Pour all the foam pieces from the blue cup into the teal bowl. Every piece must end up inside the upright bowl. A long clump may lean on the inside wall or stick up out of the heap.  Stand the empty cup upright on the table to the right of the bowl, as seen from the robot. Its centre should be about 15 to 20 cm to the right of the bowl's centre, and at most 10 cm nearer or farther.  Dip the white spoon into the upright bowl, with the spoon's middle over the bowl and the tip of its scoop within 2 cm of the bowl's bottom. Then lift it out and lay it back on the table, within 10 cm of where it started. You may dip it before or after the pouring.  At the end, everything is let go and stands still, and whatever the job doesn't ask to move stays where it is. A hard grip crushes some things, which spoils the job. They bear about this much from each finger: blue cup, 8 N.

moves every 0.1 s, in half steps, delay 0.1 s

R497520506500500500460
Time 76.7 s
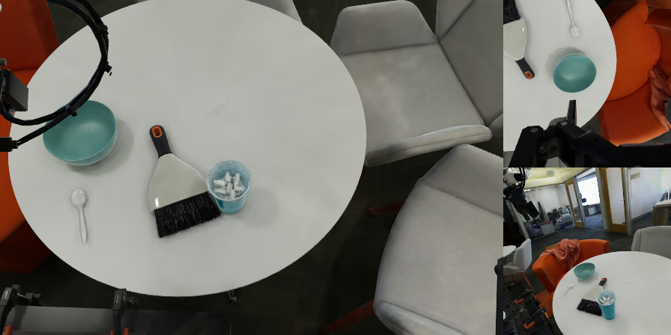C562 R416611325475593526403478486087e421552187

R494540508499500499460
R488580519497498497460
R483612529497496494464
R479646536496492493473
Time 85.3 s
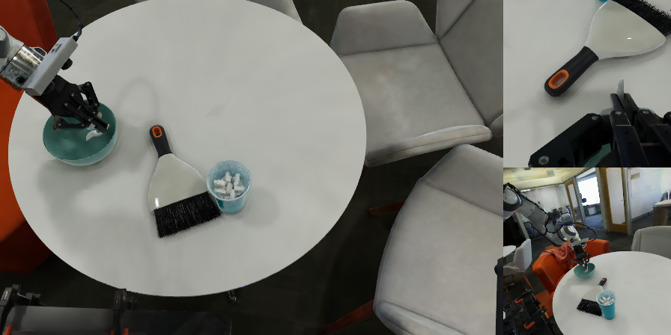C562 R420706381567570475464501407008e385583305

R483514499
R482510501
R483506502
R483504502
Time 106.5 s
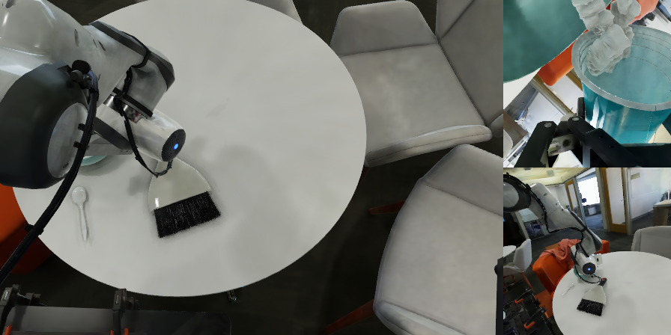C562 R397696405423524559443432454072e437578305

R490490468543494466500
R495492480529498476500
R501494489519502485500
R503496494512504489500
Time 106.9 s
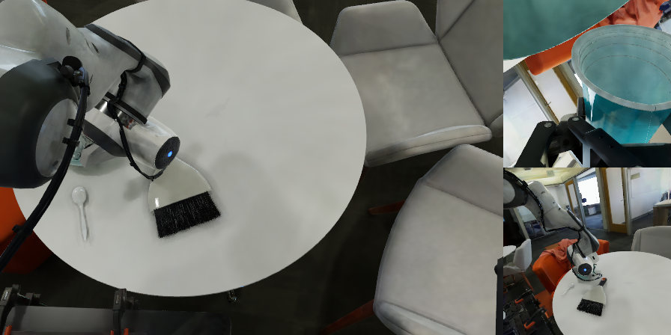C562 R395695400423524559438450440072e436575303

R506496497507506493500
R506498497506506495500
R506498497506506495500
R504500499504504496500
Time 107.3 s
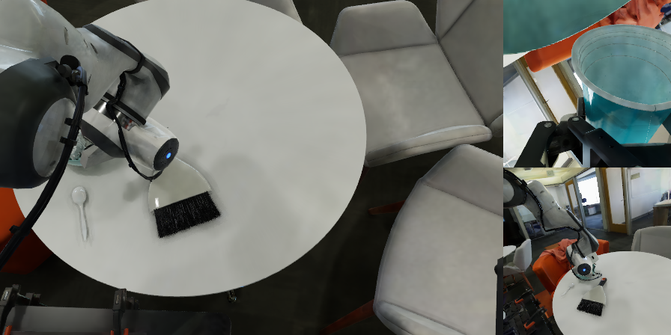C562 R395694400424524560437453438072e436575303

hold
hold
hold
hold
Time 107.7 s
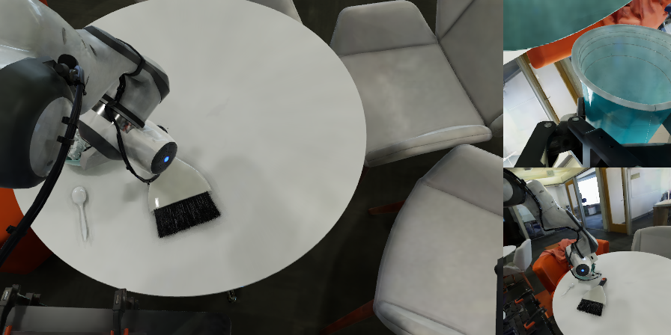C562 R395694400425524561435455439072e436574303

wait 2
R508500503491504505500
R517496504484508512500
R534494507466516525500
R545492510452524536500
R557490512440530547500
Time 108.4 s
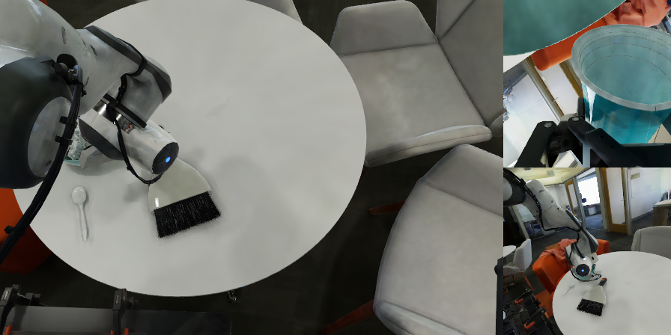C562 R397694400426524562436449443072e436574303

R566492513431536555500
R570496514428540561500
R570500514426542565500
R567504514428542566500
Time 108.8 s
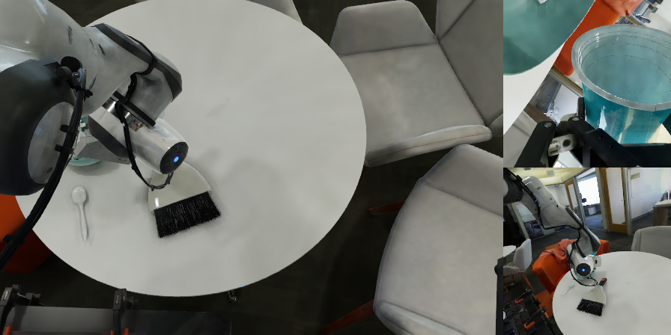C562 R406693402430526567447418478072e438572301

R564506514428542569500
R563508516429542570500
R561510520429544570500
R563512524432546571500
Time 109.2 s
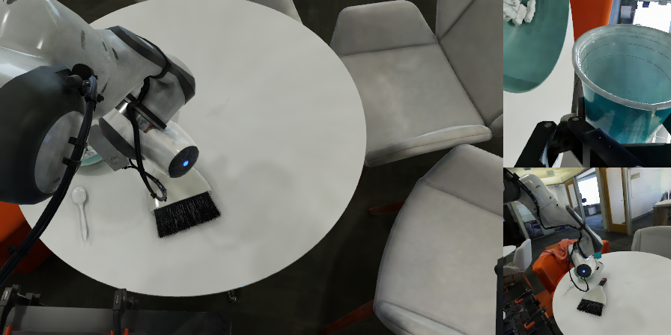C562 R416694403436529571477404518072e440572299

R561514525433546572500
R561518525436546575500
R563522527437548576500
R565530527439548578500
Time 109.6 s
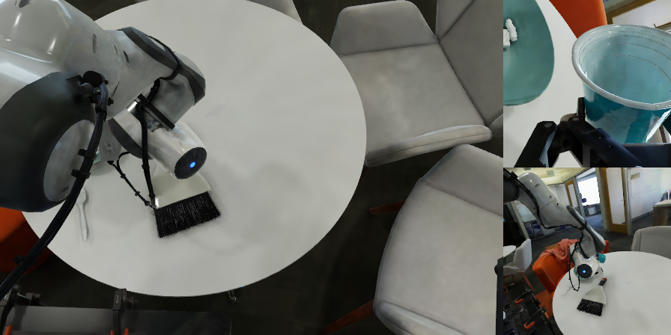C562 R424695405442532575516414549072e443572299

R564538528440548577500
R565546530441550578500
R564552531443550580500
R561558531447550578500
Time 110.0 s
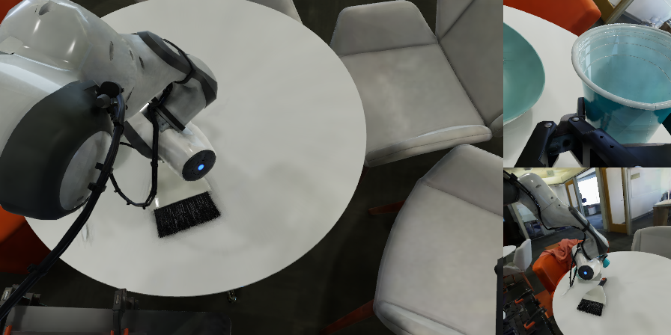C562 R433698406448535578556445562072e446574298

R558562531450548576500
R552566531457544566500
R548570529463538561500
R540570529475528544500
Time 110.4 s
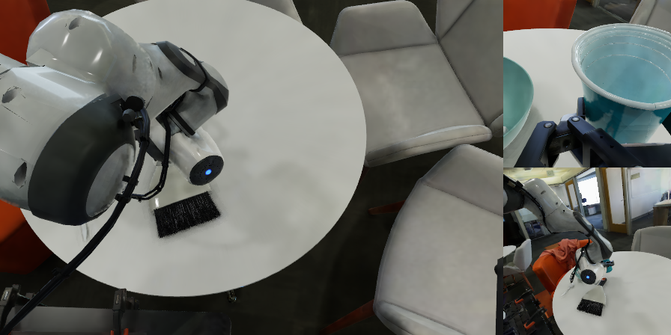C562 R441705408453537580581482556072e449579300

R536570527485518528500
R527562524492512518500
R523554522495508513500
R518544519495506510500
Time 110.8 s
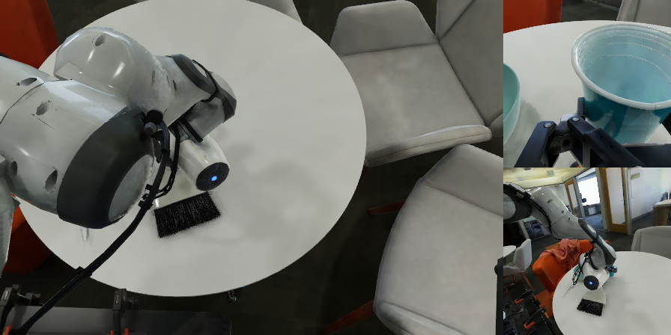C562 R444712409455538581586495550072e451585302

R516536518497506508500
R515530516497504508500
R514530515497504508500
R512530513497504508500
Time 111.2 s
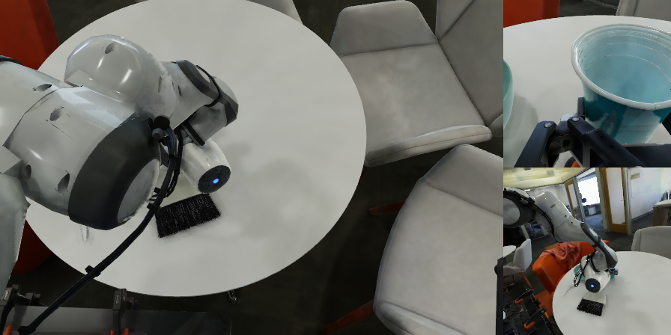C562 R445716410455538581587496549072e452589303

R511532512497504508500
R512528510497504508500
R512522510497504508500
R512518510498504507500
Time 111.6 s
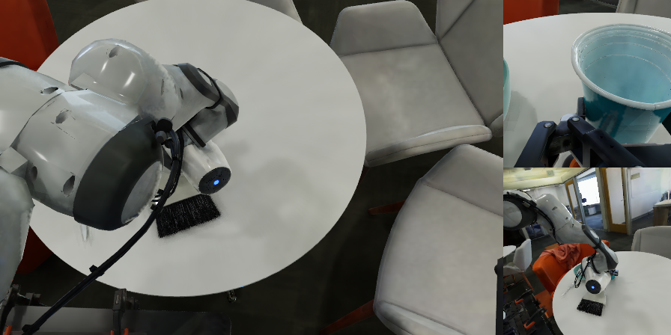C562 R445718410456538581587496549072e453590303

R512516510498504507500
R512516510498504507500
R511516509498504507500
R508514509498504507500
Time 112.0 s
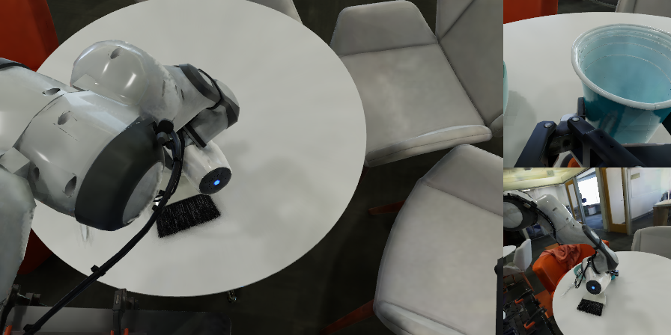C562 R445719410456538581587497549072e453591304

R504510507497502506500
R501506504
hold
R497504497
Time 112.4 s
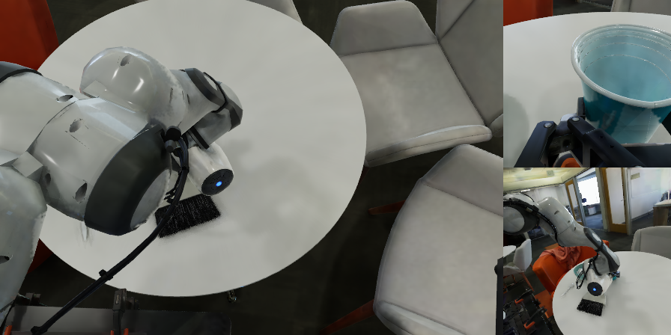C562 R447720412457536582588500547072e454594304

R496504496
R496504496
R496504496
R496502496
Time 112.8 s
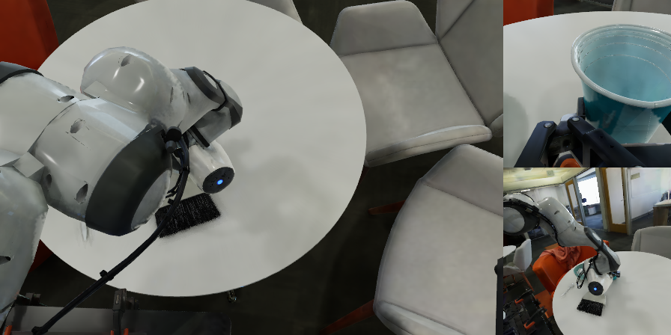C562 R447720412456537582588500547072e454594304

R496502496
R496502496
R496502496
R496500493
R496496490
R495498486
R495498483
R495500483
R495502483
R495502483
R495502483
R495502483
R495502483
R496502484
R498502486
R499502487
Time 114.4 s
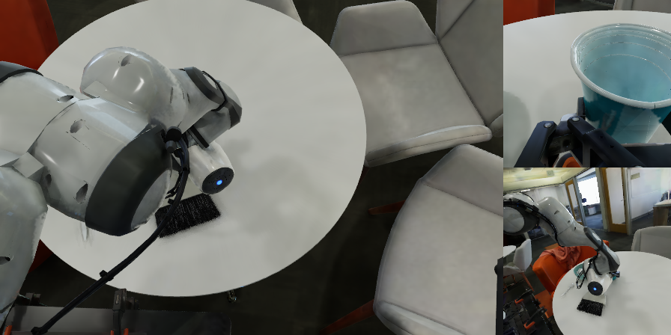C562 R446720411456537582588500548072e454593303

R499502490
R500500492
R500500492
R502500493
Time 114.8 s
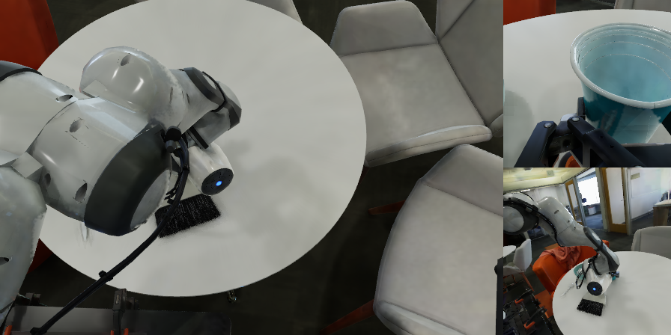C562 R446720410456537581588501548072e454593303

R500500494
R502500496
hold
hold
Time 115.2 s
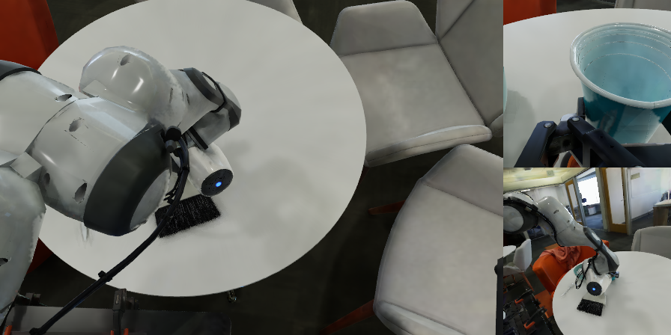C562 R446720410456538581588501548072e454593303

hold
hold
R503500500503500500516
R503500500503500500516
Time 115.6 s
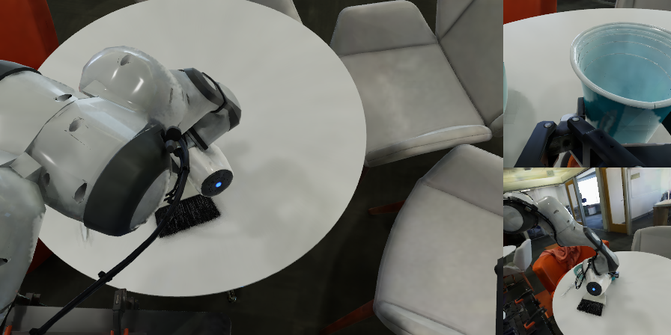C562 R446720409456538581588500548073e454593303

R510496491503500500513
R515486489504500502505
R531472466
R542460442506500503500
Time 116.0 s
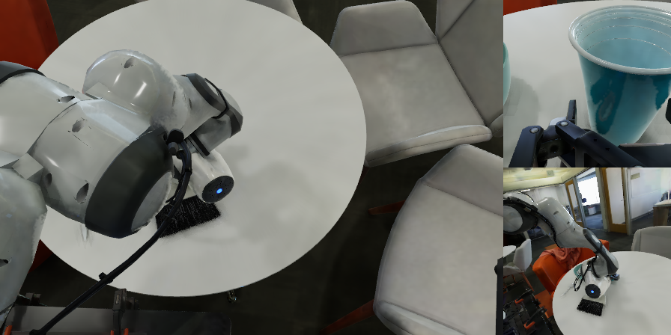C562 R447723406456540581588500548087e455593303

R556442413506500503500
R564424395507498502500
R561406392507498502500
R556396395506498503500
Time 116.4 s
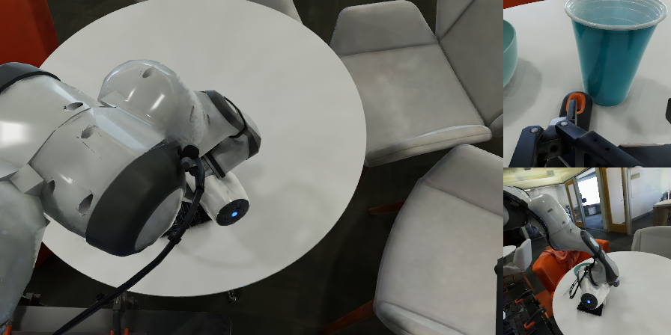C562 R456721392457540581588500547087e460587297

R536400418506498503500
R523408439506496503500
R504430469504496502500
R493448490504496502500
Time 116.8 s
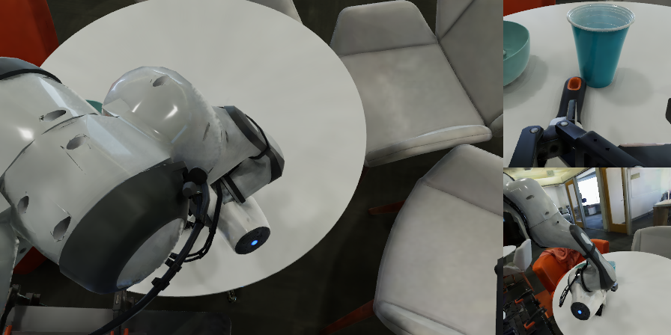C562 R465712378458539582589500546087e463577289

R488460505503496503500
R490468512503496503500
R492472515506496503500
R492472515506496503500
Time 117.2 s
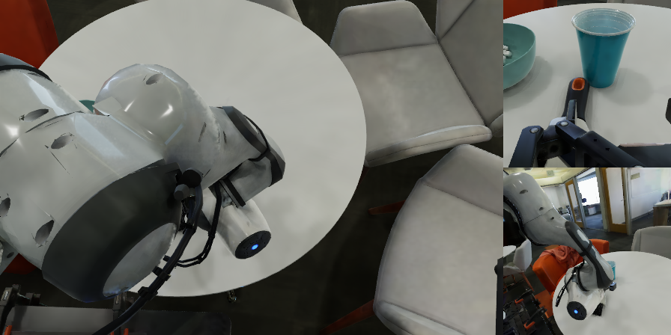C562 R464710376457539582589500547087e462574287

R497476514
R498482510
R498490507
R498496504
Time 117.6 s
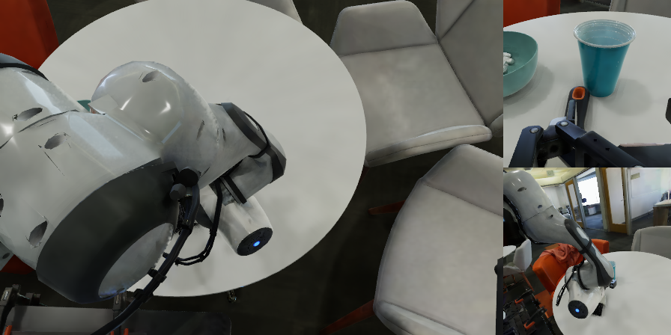C562 R464707377456537582588499548087e462574287

hold
hold
hold
R501504499
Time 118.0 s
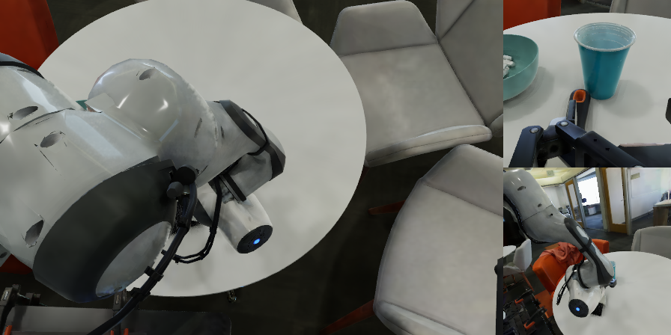C562 R463706378455536582588500548087e461573287

R501504499
hold
hold
hold
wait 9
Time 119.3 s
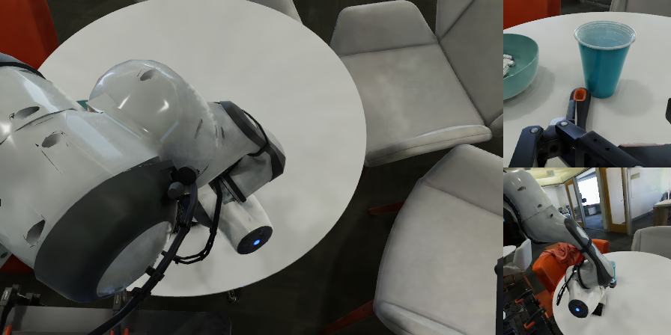C562 R463707378455537582588500548087e461573287

hold
hold
hold
hold
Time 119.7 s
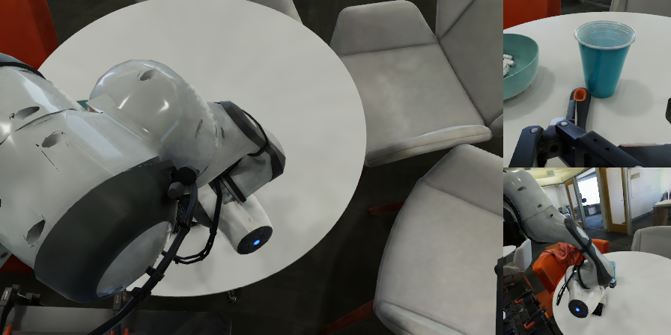C562 R463707378455537582588500548087e461573287

done
